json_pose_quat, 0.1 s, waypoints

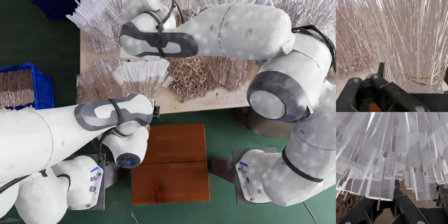R 439 102 120, -27 6 -96, 4 100 5, 44. L 277 99 100, 66 -4 -75, -4 -100 1, 81. Camera 71 4 950, 19 -1 -98, -4 -100 0
{"right": {"position": [0.439, 0.102, 0.120], "rotation": [0.138, -0.018, -0.990, -0.028], "gripper": 0.044}, "left": {"position": [0.277, 0.099, 0.100], "rotation": [0.013, 0.934, -0.018, 0.356], "gripper": 0.081}}

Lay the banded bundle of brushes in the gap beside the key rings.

{"right": {"position": [0.436, 0.090, 0.116], "rotation": [0.155, 0.001, -0.988, 0.000], "gripper": 0.045}, "left": {"position": [0.332, 0.092, 0.105], "rotation": [0.007, 0.924, -0.015, 0.382], "gripper": 0.043}}
